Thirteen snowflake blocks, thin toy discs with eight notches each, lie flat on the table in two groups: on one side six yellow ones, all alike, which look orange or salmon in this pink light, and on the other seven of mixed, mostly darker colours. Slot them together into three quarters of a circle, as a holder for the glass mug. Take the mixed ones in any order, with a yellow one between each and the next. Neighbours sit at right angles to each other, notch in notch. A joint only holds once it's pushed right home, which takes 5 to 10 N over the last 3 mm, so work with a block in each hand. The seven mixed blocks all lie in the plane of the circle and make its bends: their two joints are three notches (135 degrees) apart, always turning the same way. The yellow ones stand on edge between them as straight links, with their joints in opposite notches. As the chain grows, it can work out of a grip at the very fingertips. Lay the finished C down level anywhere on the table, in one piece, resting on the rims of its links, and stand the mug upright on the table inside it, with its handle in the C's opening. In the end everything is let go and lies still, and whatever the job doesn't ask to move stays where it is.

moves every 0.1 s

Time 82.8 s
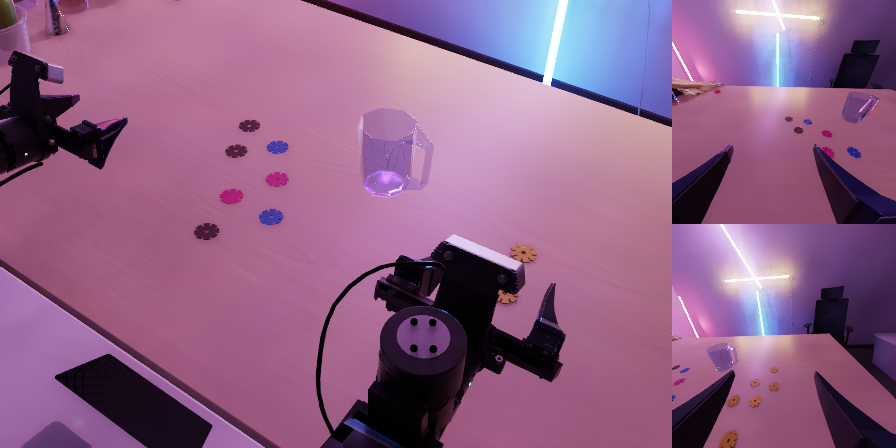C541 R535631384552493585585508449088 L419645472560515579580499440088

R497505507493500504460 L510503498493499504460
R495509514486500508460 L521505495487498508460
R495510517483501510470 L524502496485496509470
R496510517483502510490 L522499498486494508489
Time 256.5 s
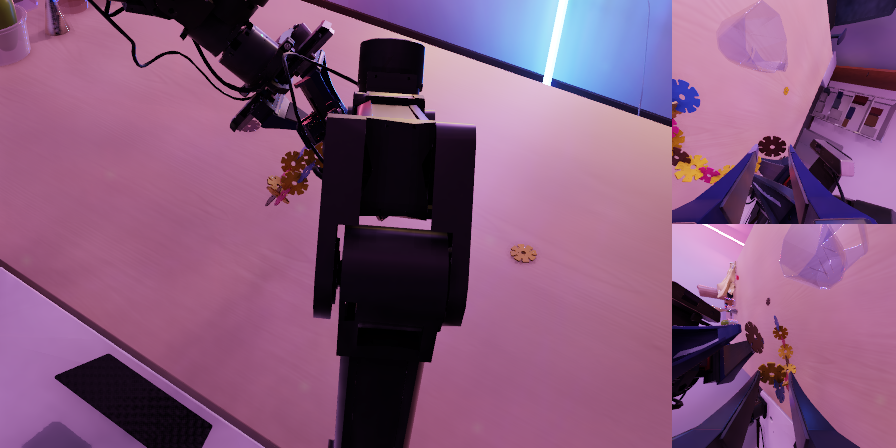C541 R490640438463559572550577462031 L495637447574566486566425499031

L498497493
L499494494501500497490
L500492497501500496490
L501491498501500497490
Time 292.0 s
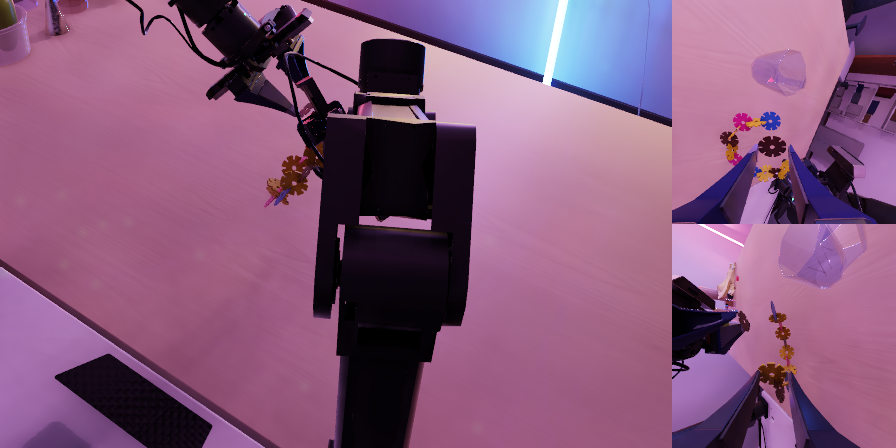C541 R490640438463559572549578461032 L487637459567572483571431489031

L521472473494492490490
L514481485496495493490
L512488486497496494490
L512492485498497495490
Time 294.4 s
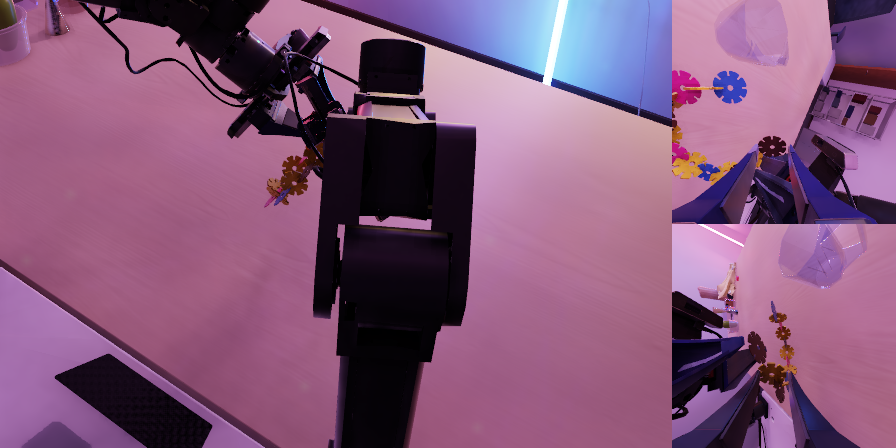C541 R490640438463559572549578461032 L495636445575564485565424498031

L500498500
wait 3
L499500499
L498501498
L497502498
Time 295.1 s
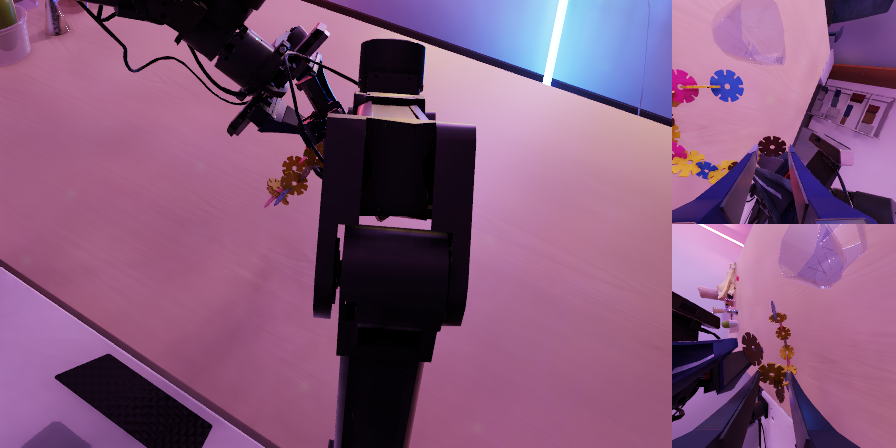C541 R490640438463559572549578461032 L495635445576564485564423498031

L497504497
L497505496
L497505496
L497505497
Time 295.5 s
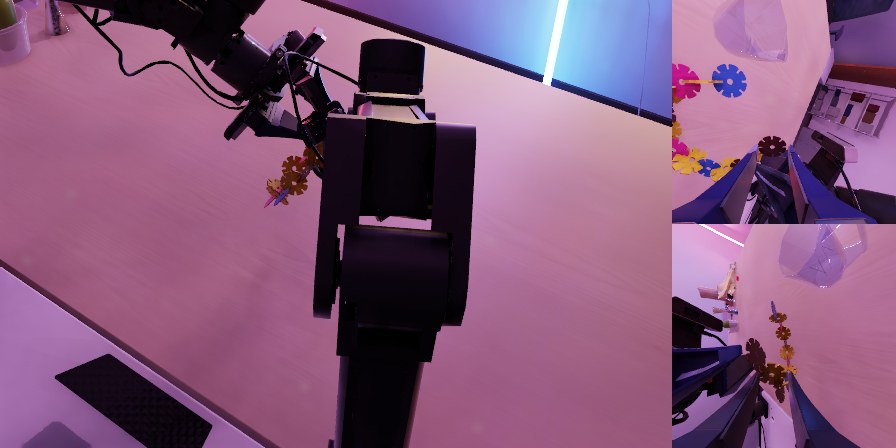C541 R490640438463559572549578461032 L494636444576563485564423498031

L497505497
L497505497
L498505498
L498505498
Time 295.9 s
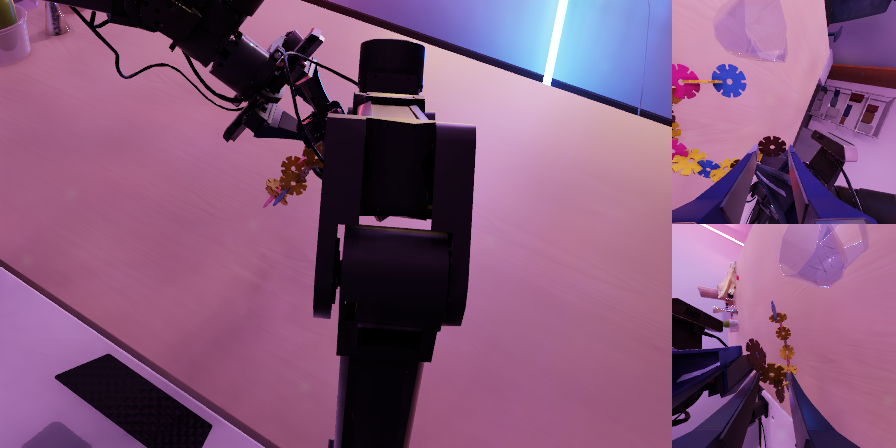C541 R490640438463559572549578461032 L494636443576563486563423498031

L498505498
L498504498
L498504497
L498504498
L498503499
L499502500
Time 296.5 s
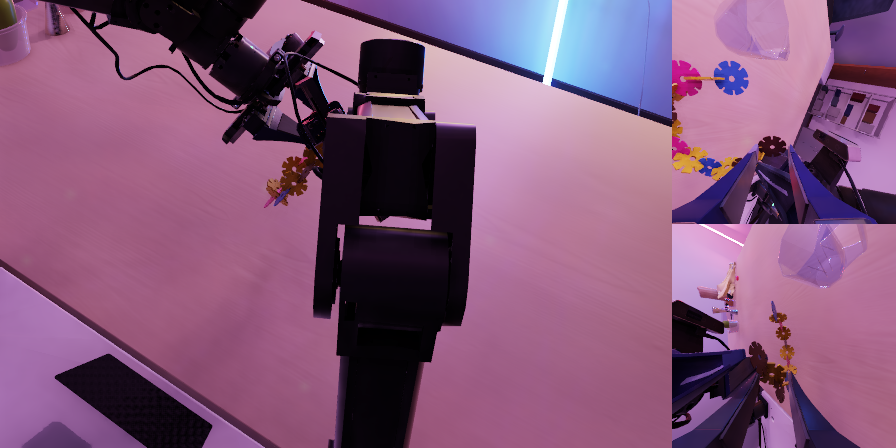C541 R490640438463559572549578461032 L493637443576564485564423498031

L499502500
L499502500
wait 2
L499501502500501500490
L500500502
L501499501
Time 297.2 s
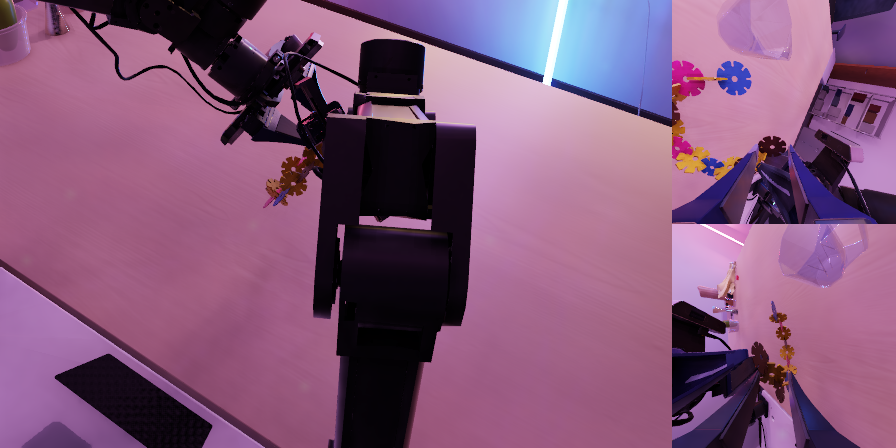C541 R490640438463559572549578461032 L493637443575564485565424498031

L501500500
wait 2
L500501499
L499501498
L499501498
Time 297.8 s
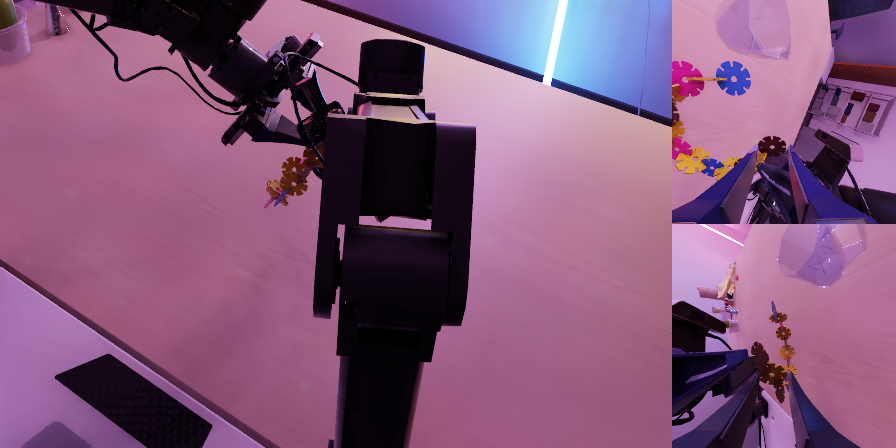C541 R490640438463559572549578461032 L493637443576563484564423498031

hold
hold
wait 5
R503496503501501499490 L497505497
R505492506502501499490 L495508494499501502490
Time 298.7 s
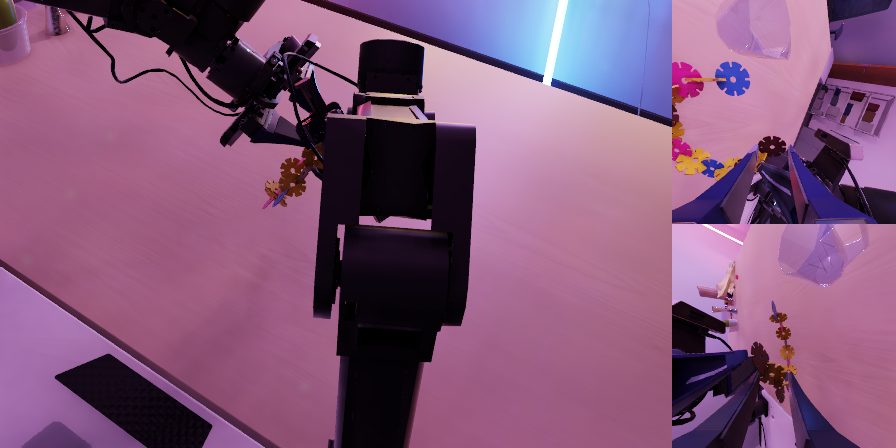C541 R490640438463560571549578460032 L492637442576563485563423497031

R507488509504502499490 L494511492498501504490
R508484512507503498490 L493514490496502506490
R508485512507503498490 L493514490496502506490
R508485512507502498490 L493513490496502505490
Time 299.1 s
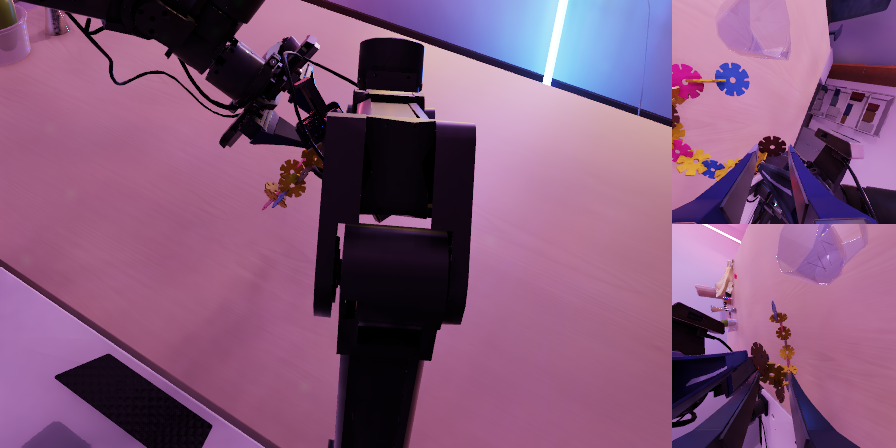C541 R490640438462560570549577460032 L492638442577563486563422497031

R508485511507502498490 L493513490496502505490
R507485511507502498490 L493513490496502506490
R507485511507502498490 L493512490496502506490
R507484511507502498490 L493512490496502506490
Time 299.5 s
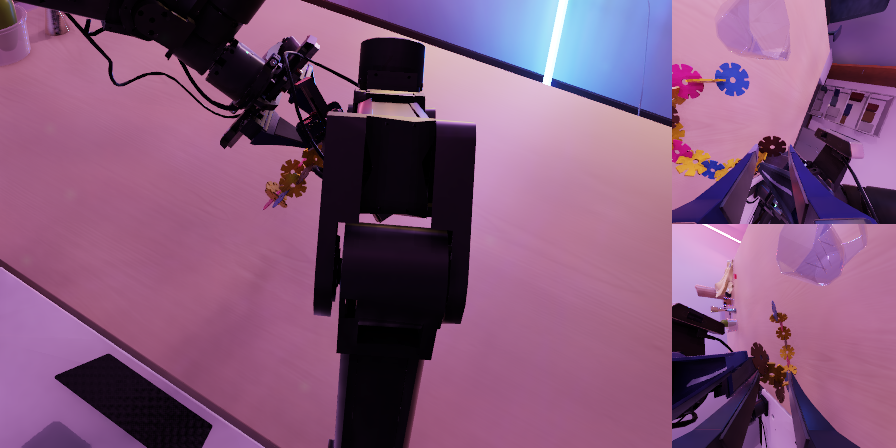C541 R490640438463560570549577460032 L493637443577562486563422497031

R507485511507502498490 L494512491496502505490
R506487510506502498490 L494512491496502505490
R505489509506502498490 L493512490496503505490
R504490508505502499490 L492513489495503506490
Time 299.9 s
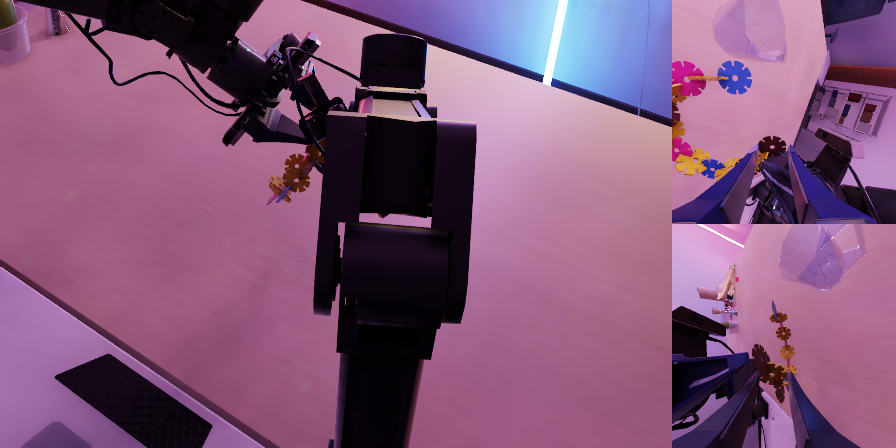C541 R491639439464559572549578461032 L493636443578561487562421497031

R503491506504501499490 L491514488495503506490
R502493504503501500490 L491515487495503507490
R501494504 L491516487495504507490
R501494504 L491517487495504507490
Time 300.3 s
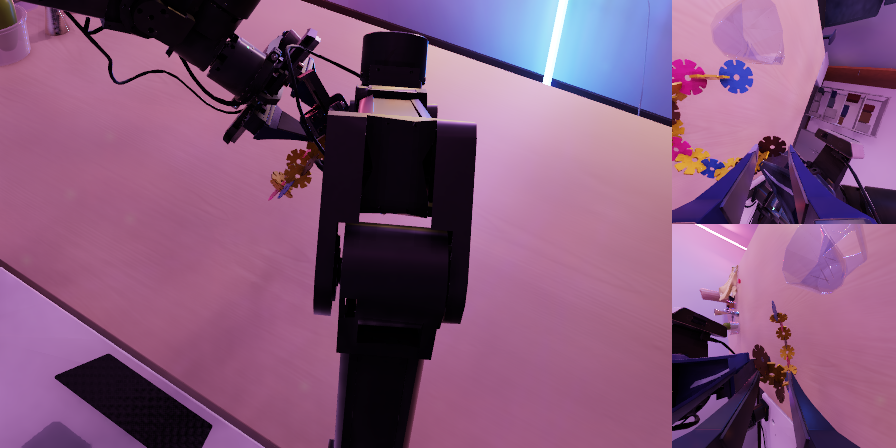C541 R491638440464559573550578462032 L493636444578561488561421497031

R501495503 L490517486494504507490
R501495503 L490517486494504507490
R493508493497498501490 L498504496497502503490
R486521483492496502490 L505491506500500498490
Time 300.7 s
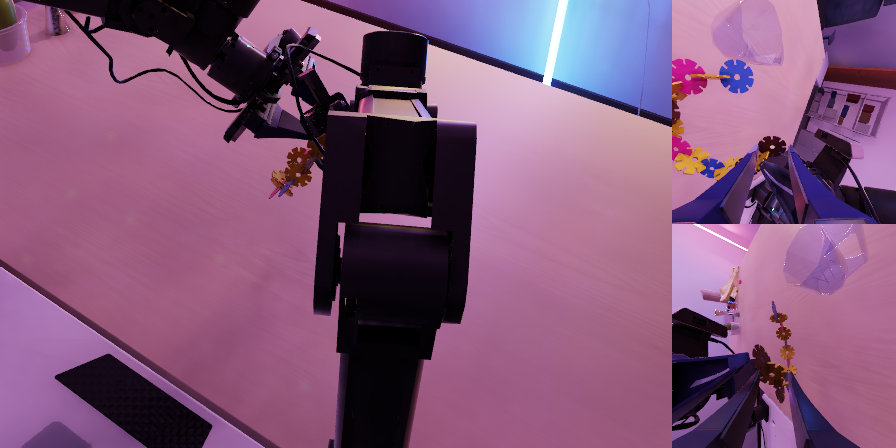C541 R491638440465558574550578462032 L494635444578561488561421497031

R486522482491496503490 L504492505
R486524481489496503490 L504494503
R487524481489496503490 L503495503
R488524481489496503490 L504495503
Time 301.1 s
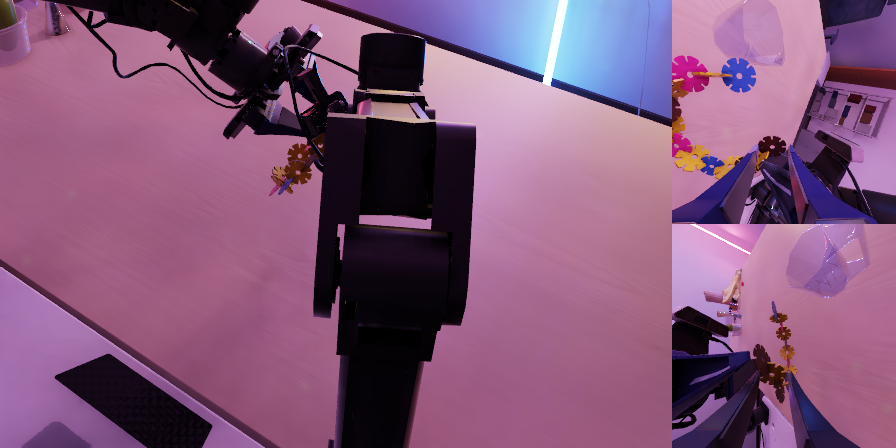C541 R491637440466557575550579463032 L493635445577562487562422497031

R489522482489496503490 L503497502
R490520483490496503490 L502498500
R491517484491497503490 L501501498500501499490
R491515486492497503490 L499503497499501501490
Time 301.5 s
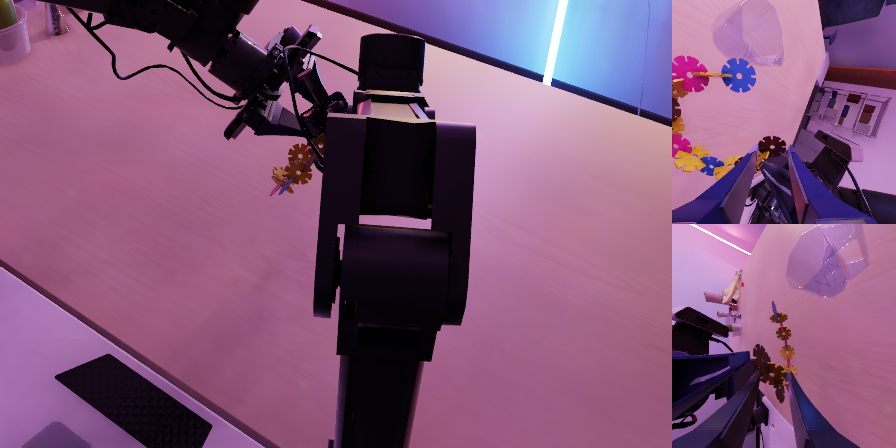C541 R492638441466557575550578463031 L494635445578561488562421497031

R491513487493497503490 L498505496498502502490
R492511488494497502490 L497507494498502503490
R492511489494497502490 L497507493498502502490
R493511490493497502490 L497507493498502502490
R493511490493497502490 L497507493498502502490
